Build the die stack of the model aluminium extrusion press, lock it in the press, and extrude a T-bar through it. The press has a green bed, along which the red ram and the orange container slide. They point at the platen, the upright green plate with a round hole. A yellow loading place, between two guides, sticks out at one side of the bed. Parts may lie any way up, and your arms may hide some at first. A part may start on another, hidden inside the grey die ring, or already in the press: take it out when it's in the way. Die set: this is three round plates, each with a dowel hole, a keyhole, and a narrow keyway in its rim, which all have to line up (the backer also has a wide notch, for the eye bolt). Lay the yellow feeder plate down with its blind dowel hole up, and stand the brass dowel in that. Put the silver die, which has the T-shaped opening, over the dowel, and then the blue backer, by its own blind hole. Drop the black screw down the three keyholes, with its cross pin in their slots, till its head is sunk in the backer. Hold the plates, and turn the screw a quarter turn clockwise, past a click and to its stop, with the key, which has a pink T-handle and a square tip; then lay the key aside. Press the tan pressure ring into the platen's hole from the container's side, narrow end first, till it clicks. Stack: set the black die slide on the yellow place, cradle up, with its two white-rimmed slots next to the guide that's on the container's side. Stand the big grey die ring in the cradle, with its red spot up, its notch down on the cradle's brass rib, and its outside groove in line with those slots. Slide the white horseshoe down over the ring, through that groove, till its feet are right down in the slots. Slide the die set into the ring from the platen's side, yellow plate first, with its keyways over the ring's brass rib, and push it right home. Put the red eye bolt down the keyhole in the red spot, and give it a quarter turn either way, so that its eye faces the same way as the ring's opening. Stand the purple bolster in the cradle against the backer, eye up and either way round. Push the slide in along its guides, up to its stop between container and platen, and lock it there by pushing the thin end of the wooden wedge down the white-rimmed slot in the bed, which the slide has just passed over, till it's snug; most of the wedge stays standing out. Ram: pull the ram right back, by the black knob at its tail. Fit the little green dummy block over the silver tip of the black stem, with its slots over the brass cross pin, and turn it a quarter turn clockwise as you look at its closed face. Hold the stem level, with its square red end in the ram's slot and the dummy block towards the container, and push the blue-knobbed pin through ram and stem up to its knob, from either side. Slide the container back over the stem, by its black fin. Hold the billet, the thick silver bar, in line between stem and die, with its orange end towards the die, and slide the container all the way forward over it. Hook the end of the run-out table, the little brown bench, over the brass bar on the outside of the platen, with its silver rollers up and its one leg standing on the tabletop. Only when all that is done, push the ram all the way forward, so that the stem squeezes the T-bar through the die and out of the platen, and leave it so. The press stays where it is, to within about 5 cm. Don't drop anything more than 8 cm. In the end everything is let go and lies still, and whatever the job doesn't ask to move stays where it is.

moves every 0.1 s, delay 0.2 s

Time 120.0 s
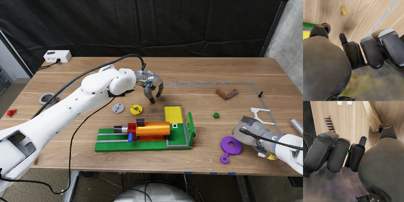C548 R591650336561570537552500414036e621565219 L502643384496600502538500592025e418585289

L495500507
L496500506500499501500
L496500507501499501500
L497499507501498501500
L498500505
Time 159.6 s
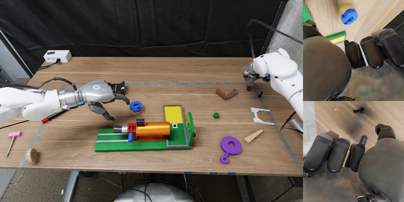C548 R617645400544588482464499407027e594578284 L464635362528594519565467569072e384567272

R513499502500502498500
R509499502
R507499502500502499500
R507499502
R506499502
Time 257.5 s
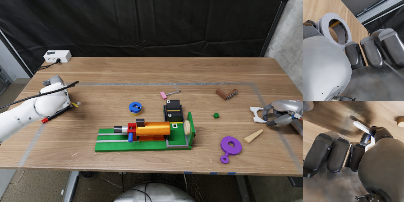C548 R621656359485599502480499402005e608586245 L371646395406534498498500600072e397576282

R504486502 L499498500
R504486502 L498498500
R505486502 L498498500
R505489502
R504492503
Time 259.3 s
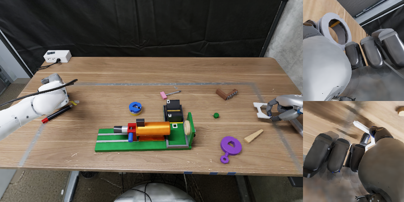C548 R622648360486599504479501402005e608586243 L371644395406535498497499600072e396575281

R438505508503505504498 L553483493501501484500
R432504509504505505498 L557487492501501484500
R430503510504506506498 L559488491501501483500
R428502511505506506498 L561490491501501482500
R429501512505506506498e466518493 L561490491501501482500
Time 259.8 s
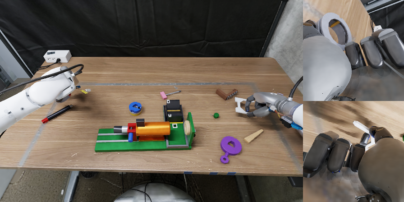C548 R597649366483598512468506405005e596596236 L396637391419558497497500600072e392573278

R428501511505506506498e466516496 L563493491501501482500
R430502511504505505498 L564494491500501482500
R433501510504504506498 L565495490500501481500
R439499511504505505498 L564494490501500481500
R445498510503505505498 L564496490501500481500
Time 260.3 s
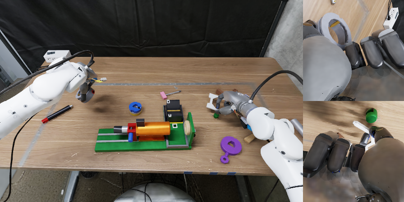C548 R567650373478595522457511410004e580605234 L426632386441581498498501600072e395577277

R446498510503504505498 L565498489500501481500
R467498506502502503498 L565499489500501481500
R484499502 L565499489500500481500
R497500501 L566500489500500481500
R498500501 L566500489500501480500
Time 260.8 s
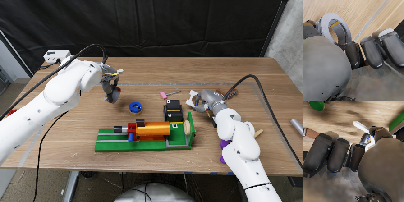C548 R547649377475593528451513414004e566608236 L457630381470595498498501600072e402585277

R498500500 L565501488500501480500
R498499500 L564503488500500481500
L563505487500500482500
L562506487500501482500
L558509487499501483500e524515490
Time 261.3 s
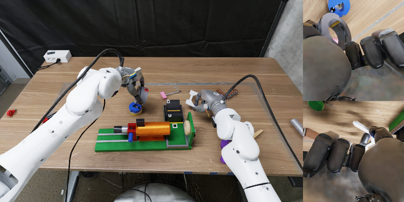C548 R546649377475593528450512414004e566608236 L488629376503600500499500600072e413594274

L554511488499500484500
L546514490499500487500
L542516490499500488500
L525512493499500493500
L510507495
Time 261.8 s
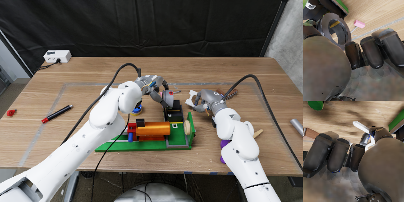C548 R546649377475593528450512414004e565608236 L513632371530595500499500600072e424601269

L502502499
hold
hold
hold
hold
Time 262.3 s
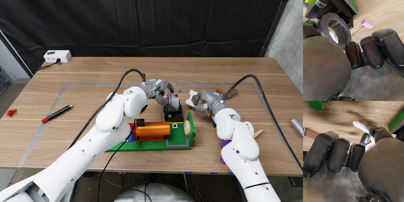C548 R546649377475593528450512414004e565608236 L517635370534594499499501600072e427602267

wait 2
L499502499
L498504499
L498504499
L498502500
L498501501
L498501501
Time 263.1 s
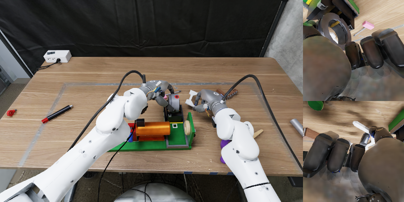C548 R546649377475593528450512414004e565608236 L518635369534594499500501600072e427602267

L498500501
hold
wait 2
L500503500
L500506500
L499506500
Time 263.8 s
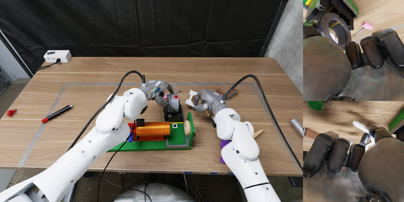C548 R546649377475593528450512414004e565608236 L517636370534594499499501600072e427602267

L500505499
L500505499
L500505499
L500505499
L501505499
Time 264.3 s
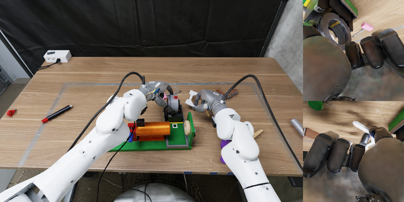C548 R546649377475593528450512414004e565608236 L517637370534594500499501600072e427602266

L501505498
L501505498
L501505498
L501504499
L501503499
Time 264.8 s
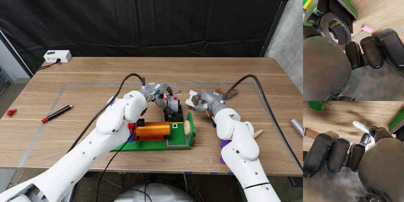C548 R546649377475593528450512414004e565608236 L517639370534594500499501600072e427602266

L500503499
L500503499
L500503499
L500502499
L500502499
hold
L500500500
hold
hold
hold
L499500500
L497500500
L497500500
L498500500
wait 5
L499500500500500500522
L499500500500500500522
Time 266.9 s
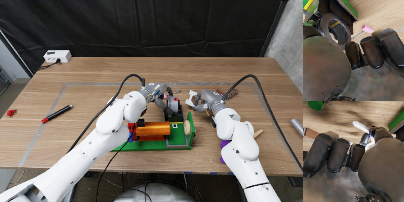C548 R546649377475593528450512414004e565608236 L517639370534594499500501600072e427603266

L500500500501500500512
L502498500
L502499500
L502499500
hold
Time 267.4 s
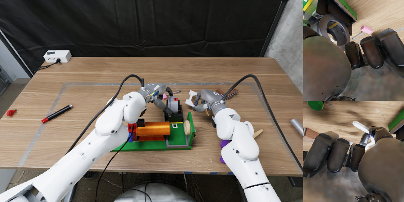C548 R546649377475593528450512414004e565608236 L516640370534594500499501600089e426602266

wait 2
L498490500
L496480500
L491468500504503501500
L488462499507507503500
R496488497499497503499 L484458495513513506486
R492475493499495506499 L481455492519518507486
R490458489499492509499 L478452490522521509477
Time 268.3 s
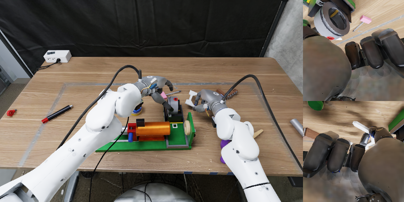C548 R545649377474593527451511414004e566608236 L514627368531595503508494600087e420600267

R487451485497489511499 L476452490522521510484
R485446483497487513499 L476449490523522510477
R484445482497486515499 L475449490523522510483
R483446481496485516499 L476451492522520510482
R482448482496485516499 L477454493521519509489
